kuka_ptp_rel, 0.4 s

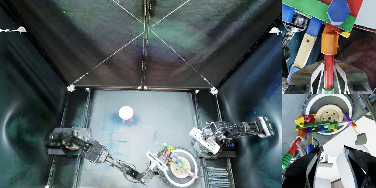R joints 6 -39 22 15 97 144, -82 -288 299, -27 12 -95, -68 -73 10, 42. L joints -26 43 -20 90 71 46, -72 -148 188, 72 -69 -12, 61 70 -37, 13. Camera -213 27 1238, 44 -1 -90, 1 -100 2

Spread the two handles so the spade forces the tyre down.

R: PTP_REL {A1 4.41, A2 10.81, A3 -5.97, A4 -4.23, A5 0.17, A6 -29.94}
R: GRIP(41.8)
L: PTP_REL {A1 0.06, A2 -0.24, A3 0.60, A4 0.14, A5 -0.03, A6 -1.17}
L: GRIP(0.0)
